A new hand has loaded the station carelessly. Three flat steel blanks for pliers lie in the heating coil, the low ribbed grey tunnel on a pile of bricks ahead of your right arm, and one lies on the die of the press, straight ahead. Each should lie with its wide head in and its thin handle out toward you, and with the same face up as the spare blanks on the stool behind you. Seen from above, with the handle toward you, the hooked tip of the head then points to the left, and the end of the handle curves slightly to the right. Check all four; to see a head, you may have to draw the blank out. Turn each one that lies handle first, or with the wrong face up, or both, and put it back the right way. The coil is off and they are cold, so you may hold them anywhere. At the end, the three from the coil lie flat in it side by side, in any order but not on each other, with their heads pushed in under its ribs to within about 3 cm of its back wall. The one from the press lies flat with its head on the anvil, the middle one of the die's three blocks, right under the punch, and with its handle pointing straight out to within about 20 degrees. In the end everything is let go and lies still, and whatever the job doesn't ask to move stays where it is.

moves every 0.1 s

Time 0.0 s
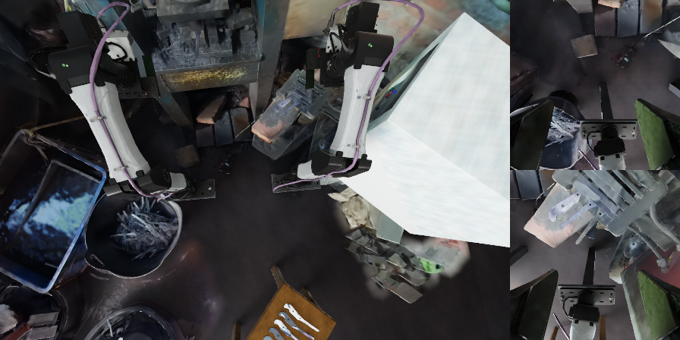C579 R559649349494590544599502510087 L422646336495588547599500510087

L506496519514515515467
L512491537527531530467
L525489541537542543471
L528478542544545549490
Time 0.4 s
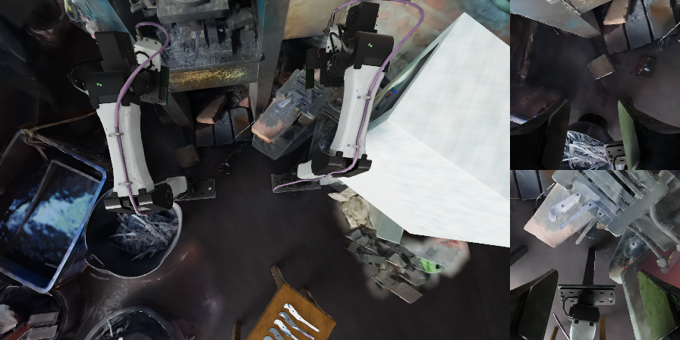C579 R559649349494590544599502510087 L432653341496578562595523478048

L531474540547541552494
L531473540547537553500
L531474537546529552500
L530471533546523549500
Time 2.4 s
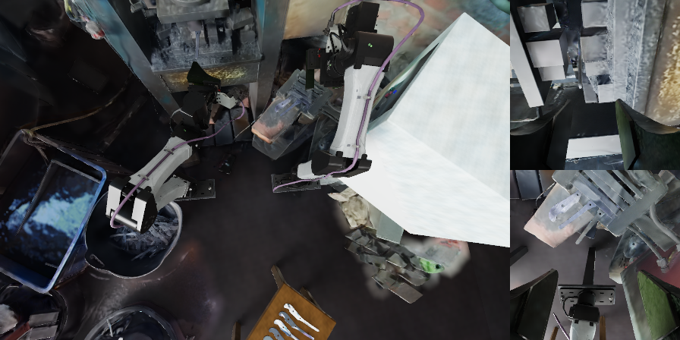C579 R559649349494590544599502510087 L460654365510508599497600492046

L500493501
hold
hold
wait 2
L501496509502501499500
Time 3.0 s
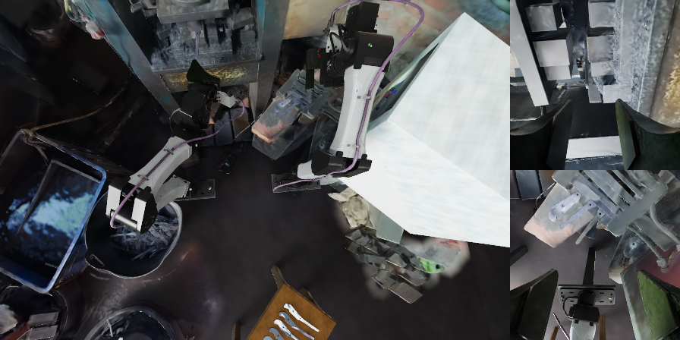C579 R559649349494590544599502510087 L460653365510507599497600494046

L503492519503501498500
L503491528504501498500
L503490531504501498500
L501492529504501498500
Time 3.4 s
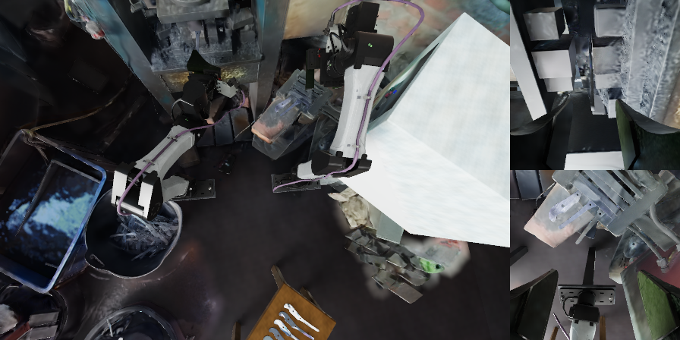C579 R559649349494590544599502510087 L460652374510505599498600496046

L500493527503500498500
L501496517502500499460
L502497508501501499460
L502499501501501499474
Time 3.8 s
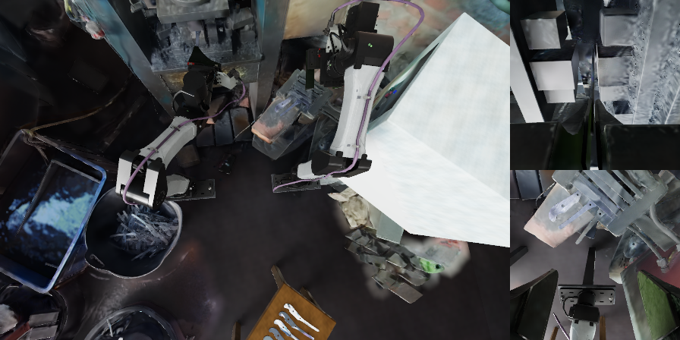C579 R559649349494590544599502510087 L460651380509503600499600497004

hold
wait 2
L499501489498499500498
L498503477495497501498
L499502459494497501498
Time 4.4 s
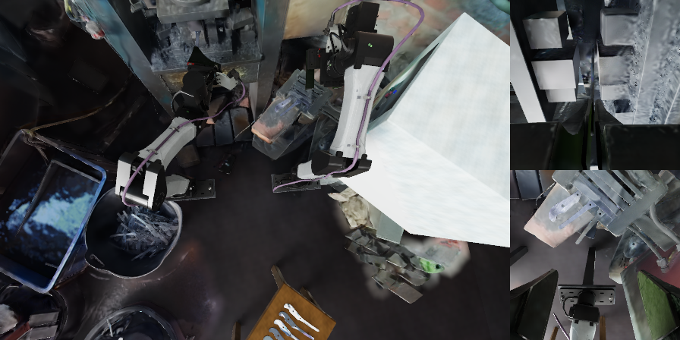C579 R559649349494590544599502510087 L461650378510503599499600497004

L498502444494496501498
L498505436494495501498
L495510436493493502498
L494515442493493498498
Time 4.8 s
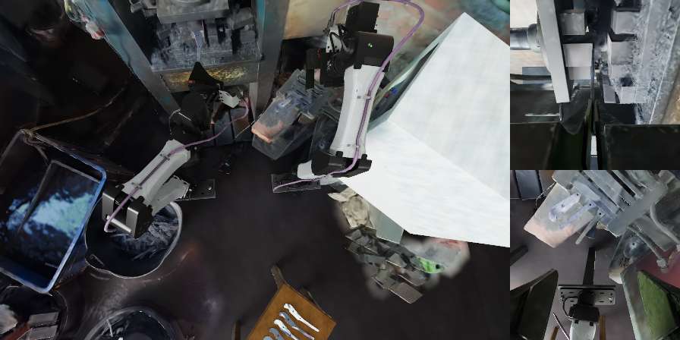C579 R559649349494590544599502510087 L464645359512502599500600498004

L493515446493493495498
L492517464493490473498
L491519479492487453498
L491524490491485436498
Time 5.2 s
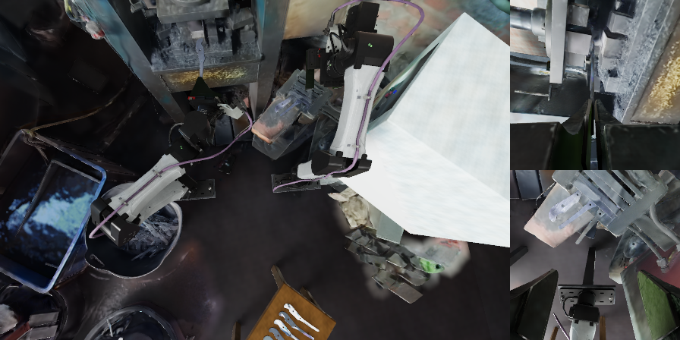C579 R559649349494590544599502510087 L466644349512501599521598497004

L493520492492483427498
L495511493496483421498
L498507492498484419498
L497507492501484418498
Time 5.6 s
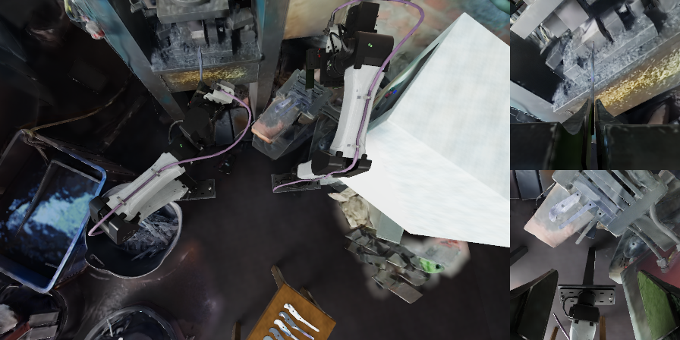C579 R559649349494590544599502510087 L466646348498502600587550501004

L497506492503484418498
L496505492506484418498
L495501491509484417498
L493500491513483417498
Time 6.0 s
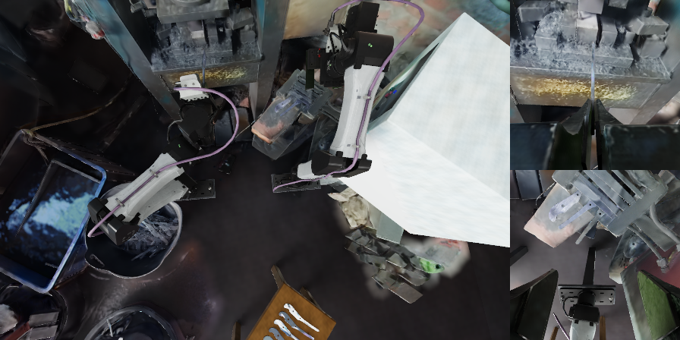C579 R559649349494590544599502510087 L467647347488502599598482512004

L491502490515483417498
L490508490516484420498
L491509491519484421498
L493507493519486428498
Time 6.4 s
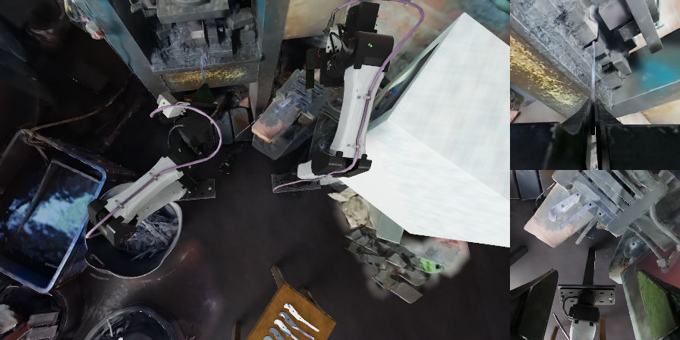C579 R559649349494590544599502510087 L466647345476502597554418515004

L494505495519487434498
L495503505513491454498
L495502513507494472498
L493501519502495487498
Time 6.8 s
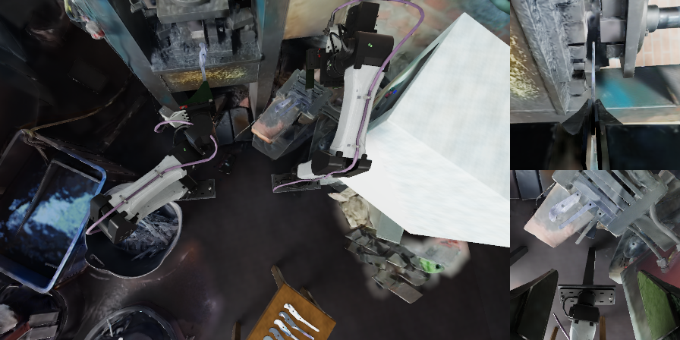C579 R559649349494590544599502510087 L466648347468503595505400505004

L490497521500495494498
L494493513501498496498
L498492505502500497498
L501497500
